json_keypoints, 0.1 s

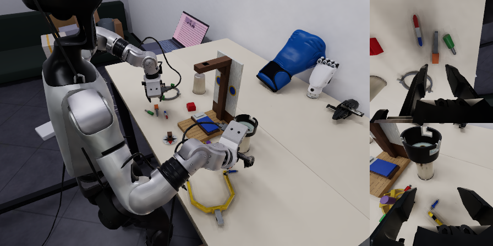R 342 -215 72, 76 30 -58, 39 -92 4, 82. L 255 195 42, 3 2 -100, -95 32 -2, 35. Camera -11 -546 585, 36 67 -65, 88 -48 -1
{"right": {"points": [251.3, -250.4, 141.9, 322.5, -167.9, 70.3, 362.1, -261.6, 74.1]}, "left": {"points": [251.4, 192.3, 161.7, 228.8, 204.0, 41.2, 281.2, 186.1, 42.3]}}

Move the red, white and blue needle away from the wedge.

{"left": {"points": [251.3, 191.5, 148.2, 229.1, 203.1, 27.5, 282.2, 184.1, 29.1]}}
